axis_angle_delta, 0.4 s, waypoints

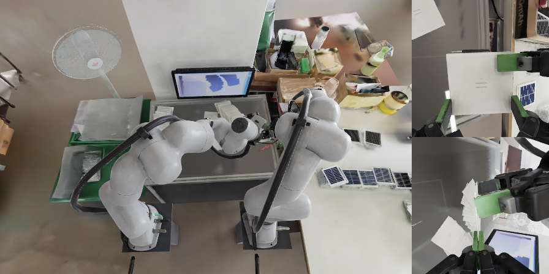R 430 -359 181, -1 88 -47, 0 47 88, 2. L 372 -329 163, 22 -47 -86, 2 -88 48, 89. Camera -166 -30 1246, 46 0 -89, -2 -100 -1

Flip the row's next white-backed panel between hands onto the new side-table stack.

right position: -0.2 0.0 0.2; rotation: 0.86 0.41 0.30 0.4; gripper: 0.0
left position: 0.0 0.4 0.6; rotation: 0.27 0.31 0.91 0.2; gripper: 9.1
